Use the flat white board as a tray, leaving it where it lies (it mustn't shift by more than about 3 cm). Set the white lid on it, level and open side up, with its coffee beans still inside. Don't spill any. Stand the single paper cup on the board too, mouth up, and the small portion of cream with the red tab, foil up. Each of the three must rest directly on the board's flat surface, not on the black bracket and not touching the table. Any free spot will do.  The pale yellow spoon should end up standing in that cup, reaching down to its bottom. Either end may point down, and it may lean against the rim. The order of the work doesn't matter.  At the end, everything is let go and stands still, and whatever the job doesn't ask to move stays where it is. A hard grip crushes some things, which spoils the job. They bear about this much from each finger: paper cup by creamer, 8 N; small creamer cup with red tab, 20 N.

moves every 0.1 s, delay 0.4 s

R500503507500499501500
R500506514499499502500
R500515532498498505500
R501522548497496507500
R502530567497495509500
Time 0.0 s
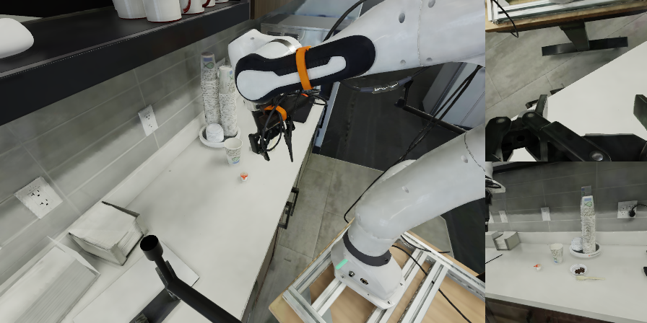C542 R528617384535593486421521443083e596525321

R503535579496494510500
R503538585496494511500
R501537588495493511500
R499536589495493511500
R496535590495493512500
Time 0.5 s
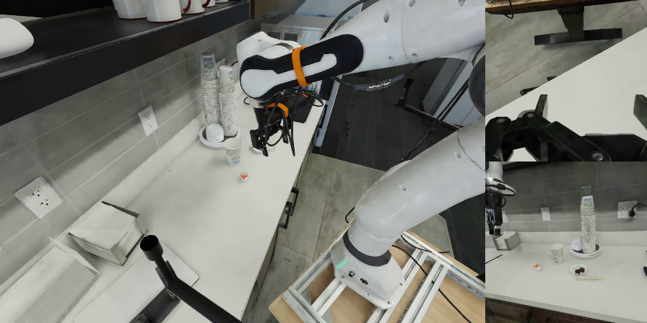C542 R528623396527595485421513440083e593524327

R494536590495493513500
R492536589495493513500
R492537590494493513500
R491537591494493514500
R491537592494494514500
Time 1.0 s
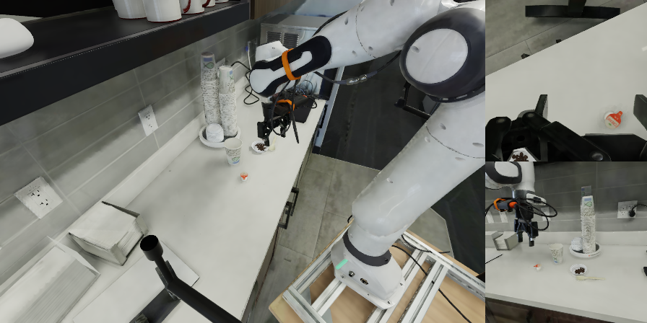C542 R531637426514598483425499434083e584525345

R492538594495494514500
R492539594495493514500
R492539593495493515500
R491542586494493514500
R491544581494493514500
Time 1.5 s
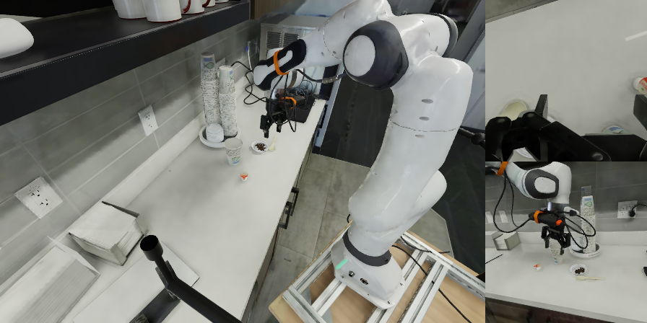C542 R532650456500598478432484429083e575535370

R490542568494494513500
R490540557495495512500
R490529543496496510500
R491518532497497508500
R491506521498498506500
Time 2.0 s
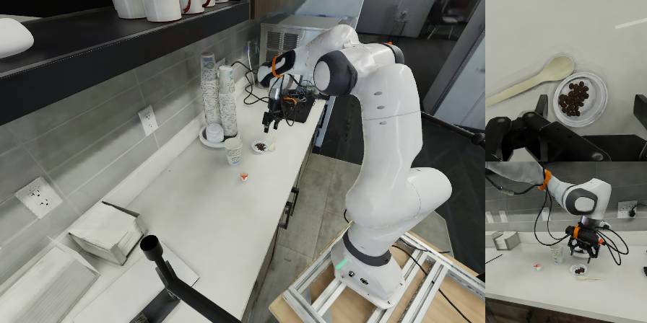C542 R534666484487596473440471425083e572555394

R492498514499498505500
R493494509499499504500
R495492506499499503500
R496493505499499503500
R497494504499500503500
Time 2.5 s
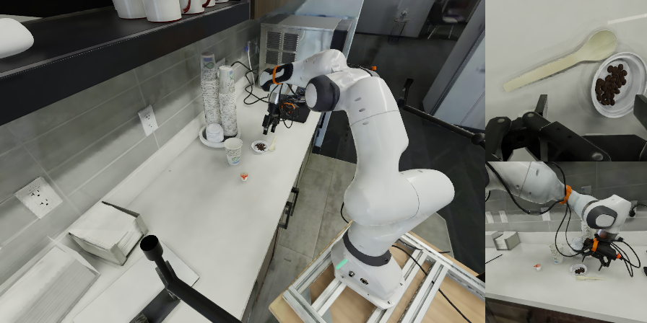C542 R533678496481593470445464424083e573573407

R497496504499500503500
R498496503
R498496503
R498496503
R498495503
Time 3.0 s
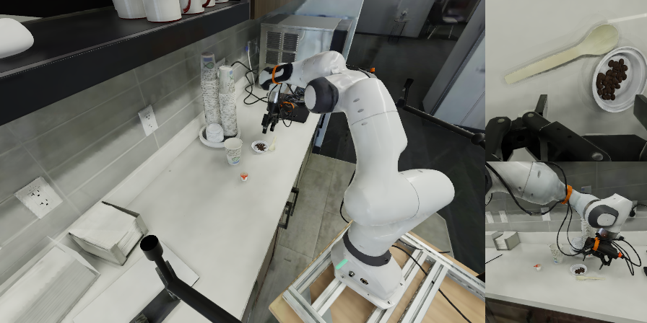C542 R532677497481593470446464424083e572575407

R498495503
R498496503
R498497503
R498497502
R498497502
R498497502
R498497502
R498497502
R498497502
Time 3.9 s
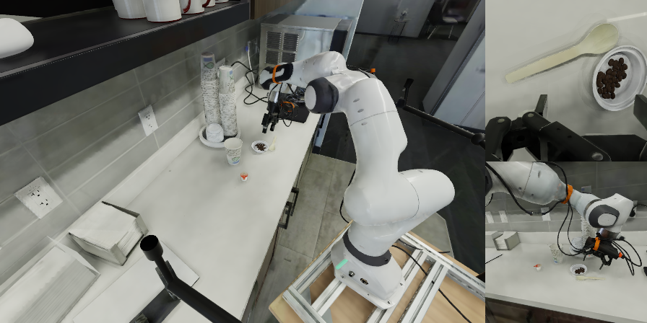C542 R532677497480593470446464424083e573575408

R498497502
R498498502
R499499501
hold
hold
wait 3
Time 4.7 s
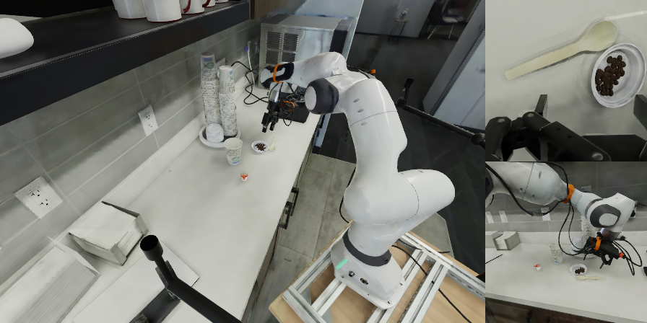C542 R532676498478593469447462424083e573576408

R499503495500500500460
R497506491500500500460
R495512487500500500460
R495515484500500499460
R496515485501500499467
R497514487502500499477
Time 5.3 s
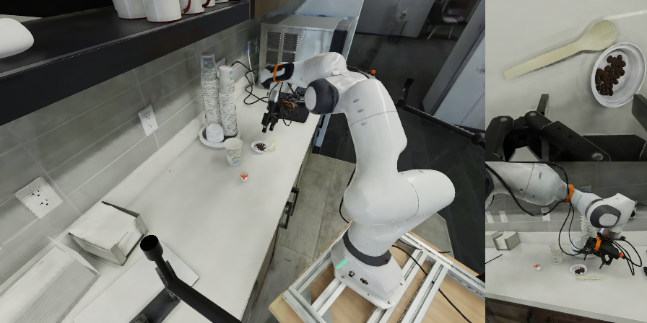C542 R531676498478592469447462424076e573576408

R498512490502500499487
R499509491
R500507492
R499507493
R499508493
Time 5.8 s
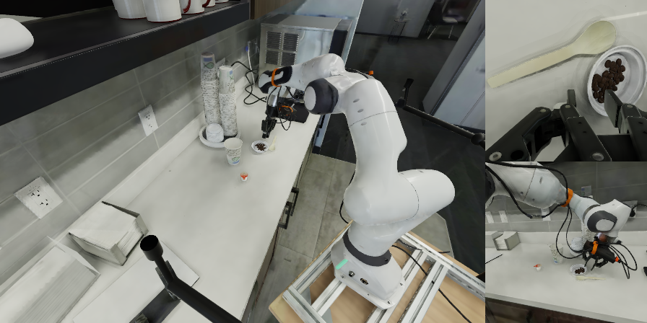C542 R529681494478592467448460425029e573576408

R499508493
R499506494
R500504495
R500502496
R501501497
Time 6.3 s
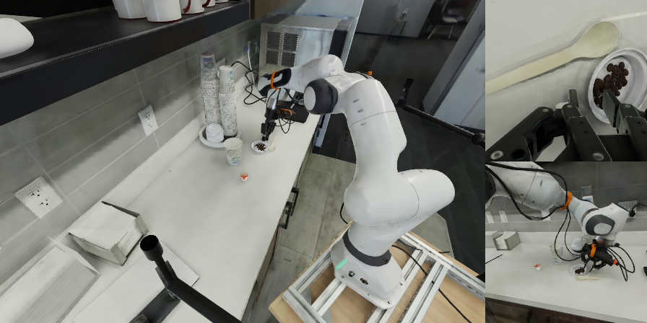C542 R528684493478592467448460425028e572576408

R501501497
R501501497
R501501497
R501501497
R501500495
R502499494
R502498495
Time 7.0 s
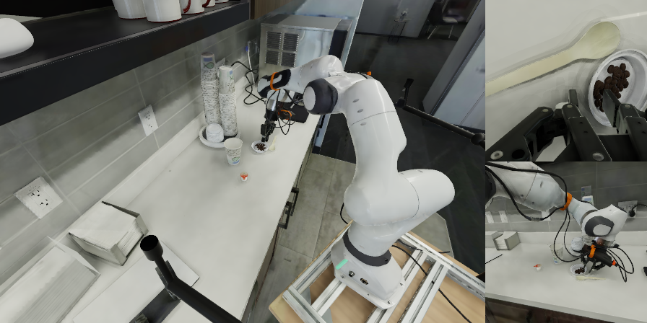C542 R528685492478592467448460425028e572576408

R503498497
R503498498
R503499498
R503499498
R503499498
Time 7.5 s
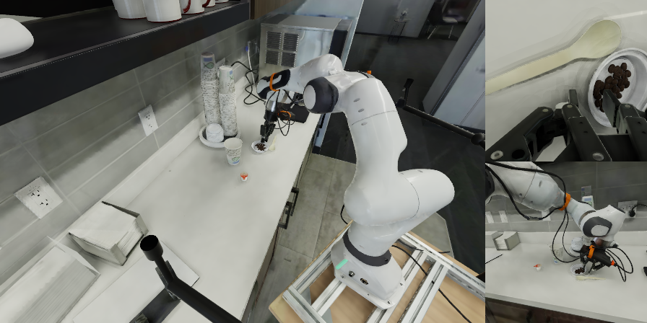C542 R528686492478592469447462424028e572575407

R503499498
R503499498
R502499498
R502500499
hold
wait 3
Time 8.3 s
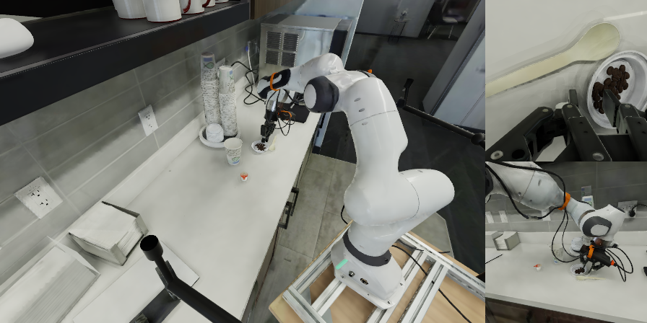C542 R528685491478592469447462424028e572574407

R499500500500500500472
R499500500500500500472
R499500500500500500475
R500500501500500500484
R500500501500500500494
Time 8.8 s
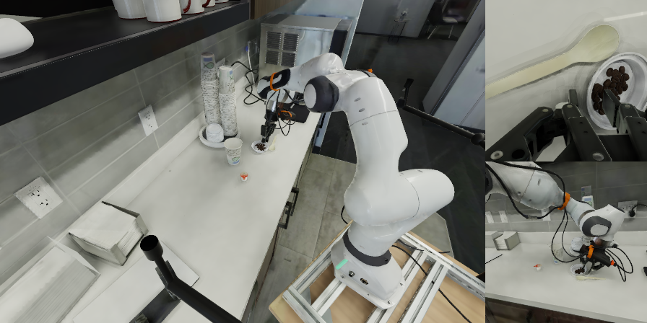C542 R528685491479593469447462424027e572574407

hold
hold
hold
R500494500
R500489501
